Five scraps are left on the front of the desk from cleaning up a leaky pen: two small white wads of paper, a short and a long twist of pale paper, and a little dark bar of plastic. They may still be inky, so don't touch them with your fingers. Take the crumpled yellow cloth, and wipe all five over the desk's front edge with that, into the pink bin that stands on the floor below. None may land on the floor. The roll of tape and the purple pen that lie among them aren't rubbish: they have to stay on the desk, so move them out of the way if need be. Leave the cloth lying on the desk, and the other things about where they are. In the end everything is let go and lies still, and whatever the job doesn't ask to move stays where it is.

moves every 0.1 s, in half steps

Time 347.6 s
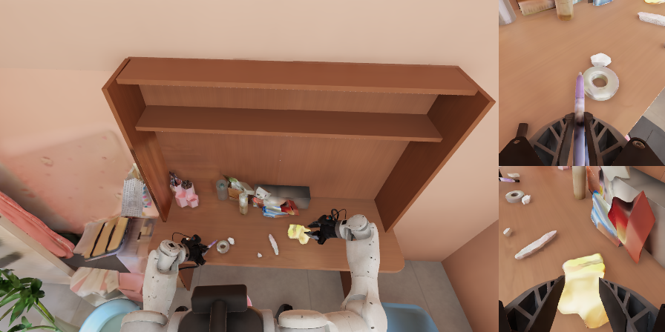C547 R574769403435566536549500587036e594728305 L458782388549574546569499428010e423758284

R510500499
R506498501
hold
hold
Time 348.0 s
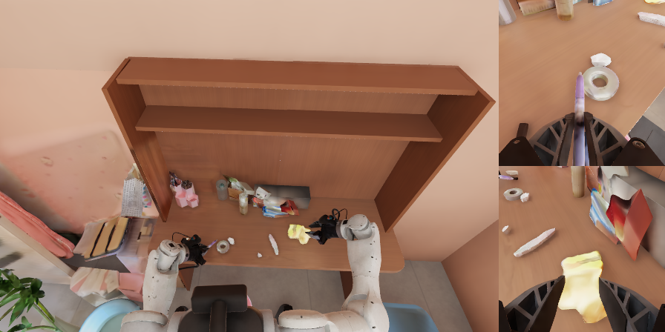C547 R575769404435567537549500587036e595727304 L458781388548574546569500428010e423758285

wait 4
L509498529
L518498556500498500492
L522496566
L522496566500496500492
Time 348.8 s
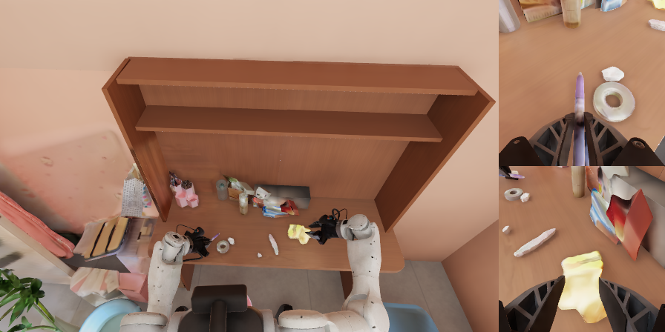C547 R575769404435567537549500587036e595727304 L460781398548575547570500429010e425758294

L522496570
L523494564
L522494566502498500492
L522496570502496500492e539486558
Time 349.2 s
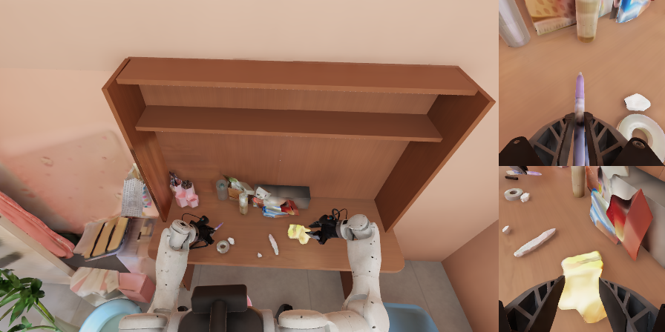C547 R575769404435567537549500587036e595727304 L464780412546575548572500430010e430755307

L523496564
L522494566500498498492
L520494570500496500492
L523494566
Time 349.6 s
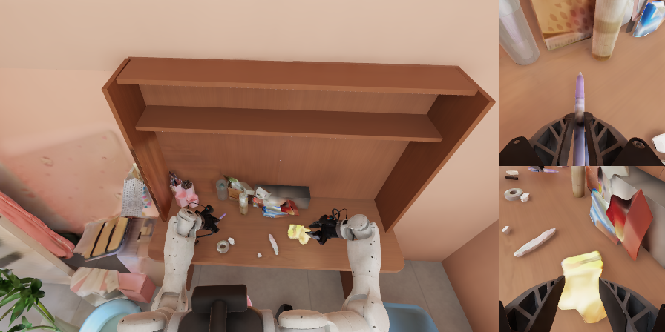C547 R575769404435567537549500587036e595727304 L468780425545574549573500432010e436751318

L523498564500498500492e542468554
L522500568e544462555
L525498564500496498492
L516512549
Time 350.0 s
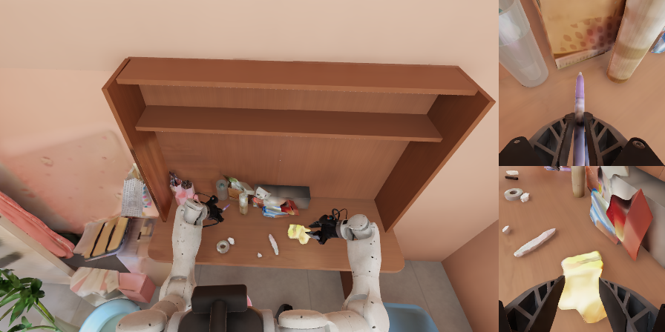C547 R575769404435567537549500587036e595727304 L472780438544575550575501434010e443744328

L514528533
L510532521
L510524517
L508518513
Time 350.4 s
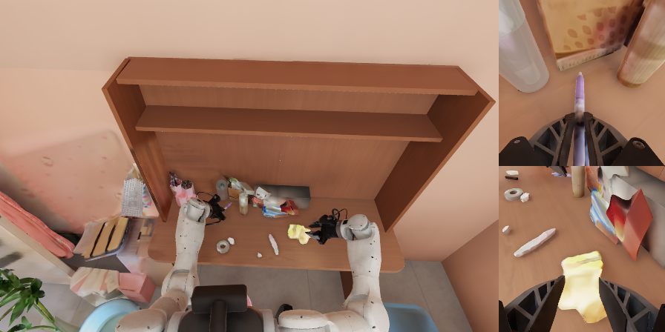C547 R575769404435567537549500587036e595727304 L474785443544575550575501434010e445741332

L507514511
L507510507
L504510504
L504510502
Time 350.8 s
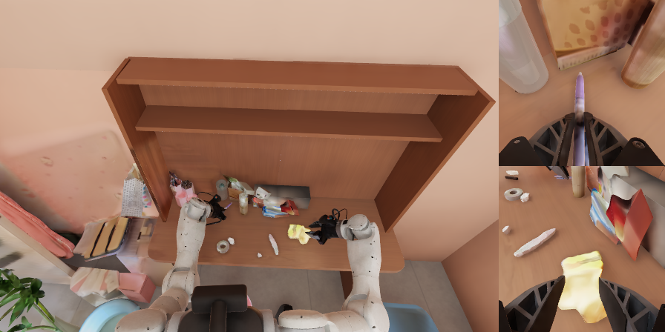C547 R575769404435567537549500587036e595727304 L474788444544575550575501434010e445740333

L504512500
L504510502
L504512500
L504508500
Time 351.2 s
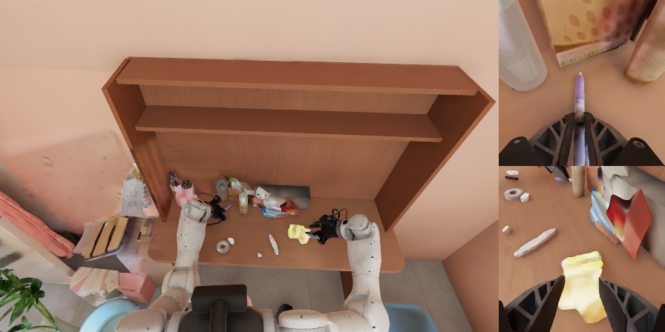C547 R575769404435567537549500587036e595727304 L474789444544575550575501434010e445740333

L504504500500500498524
L504504500500500498524
L502502500500500498517
hold
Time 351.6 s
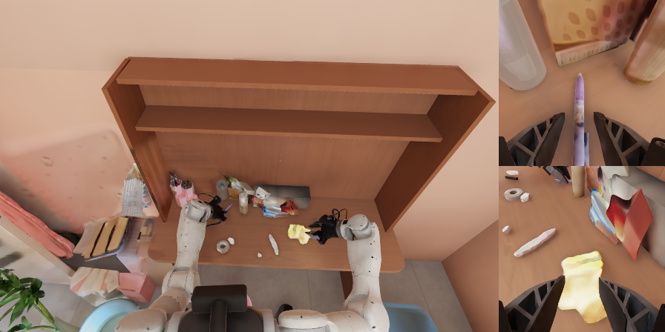C547 R575769404435567537549500587036e595727304 L474790444544574550575500434032e445740333

hold
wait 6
L500468484500500500510
L500434466500500500510
L498450448502502502513
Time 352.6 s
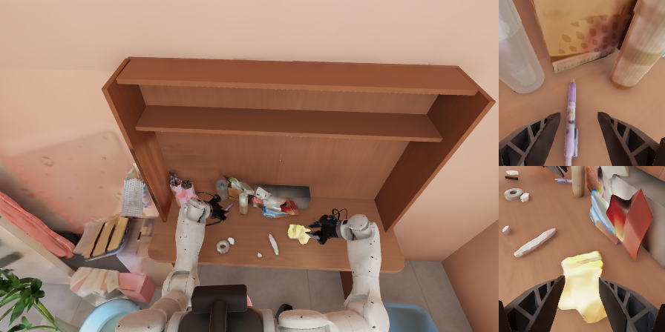C547 R575769404435567537549500587035e595727304 L475782440545574550575499434043e445743330

L495484434502504502509
L495506436498504502505
L495504438500502502509
L496502430500502502508e507534439
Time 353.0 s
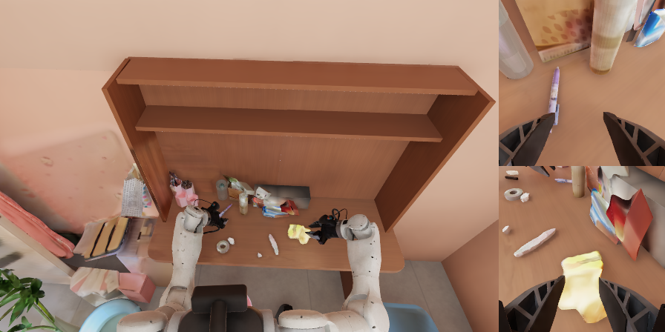C547 R575769404435567537549500587035e595727304 L474780427545574549573500432055e443750319

L497506436e510528445
L501502437500502498508
L498502430500504500508
L495504436498502500505
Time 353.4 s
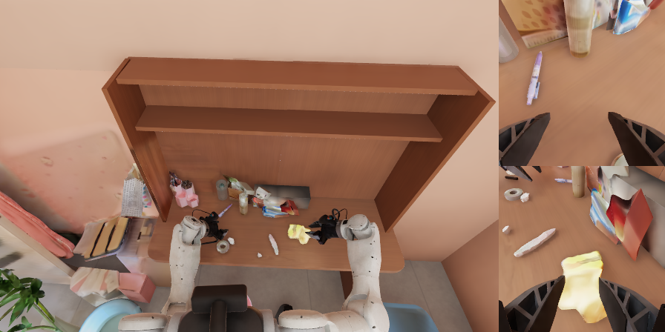C547 R575769404435567537549500587035e595727304 L474780414547574548572500431064e443755308

L497504436500502500509
L497502434500502502508
L497504438
L498502464e507506469
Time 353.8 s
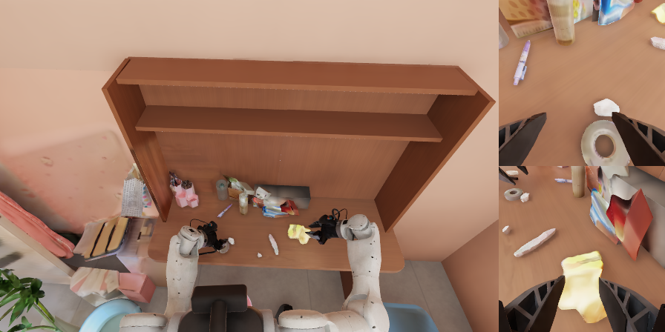C547 R575769404435567537549500587035e595727304 L473781403547574548571500430072e441758298

L499504470500502500508e509504473
L500500468500502498508
L498502468498502500505
L499502474
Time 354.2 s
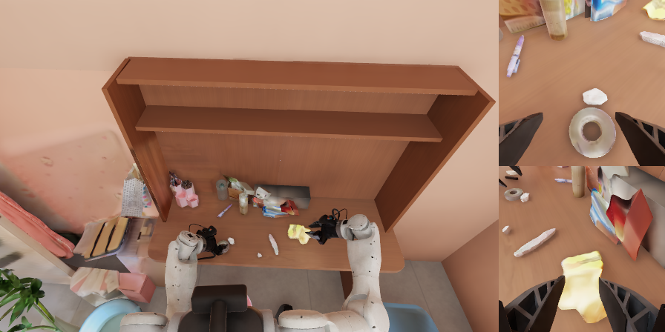C547 R575769404435567537549500587035e595727304 L473781397548574547571500429079e442759293

L500502478
L500502480
L498502484
L498502486
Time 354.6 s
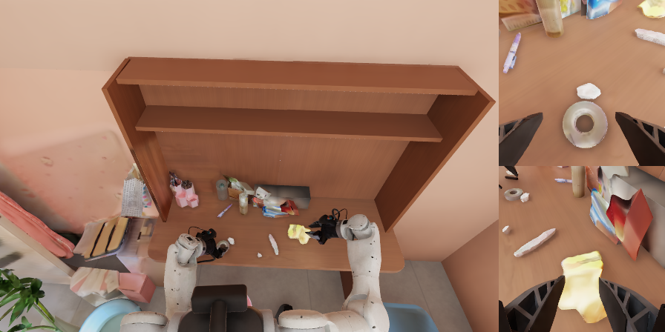C547 R575769404435567537549500587035e595727304 L473781394548574547570500429079e442759291

L500502486
L500502486
L499502488
L499502492
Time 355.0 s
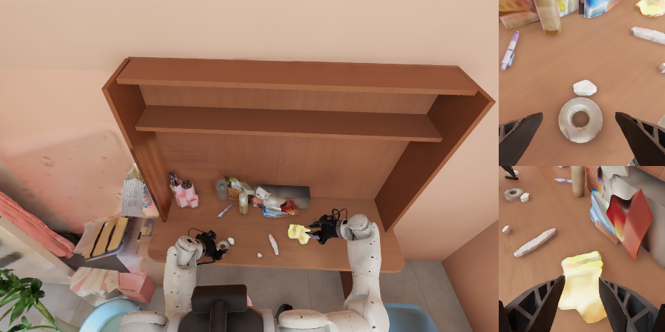C547 R575769404435567537549500587035e595727305 L473781392548574547570500429079e442759289

L500500496
hold
hold
R494522503498498496500 L507526505
R487544508495496492500 L513552513
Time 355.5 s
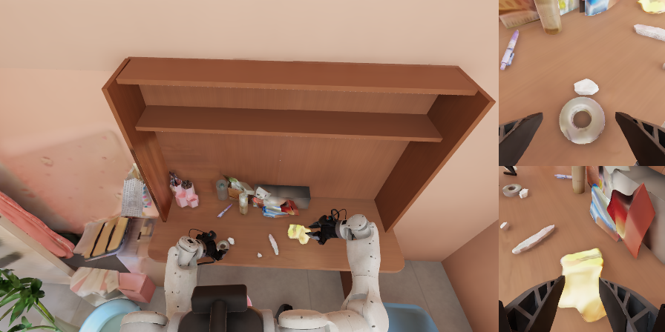C547 R575772404437569535548500588035e595727305 L474784394547574548570501429079e442759288

R481552510495494492500 L513552505
R481550512497492494500 L504538500
R487538508e498494516 L500518500
R492526505e505490506 L500508498
